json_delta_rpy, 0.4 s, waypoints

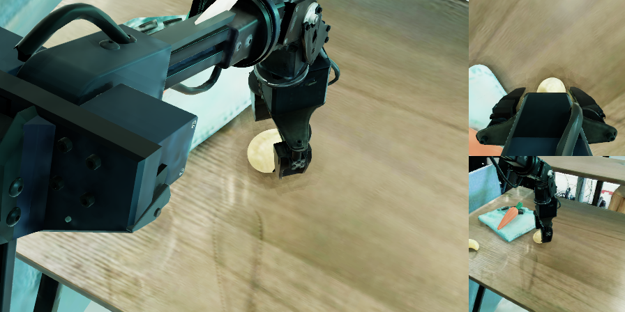R 373 19 30, 2 0 -100, -67 -74 -2, 55. Camera 29 -153 575, 47 29 -83, 53 -85 0

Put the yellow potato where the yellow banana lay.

{"arm": {"position": {"x": -1.9, "y": 0.4, "z": -11.3}, "rotation": {"roll": 0.2, "pitch": 0.5, "yaw": -0.1}, "grip": 1.00}}
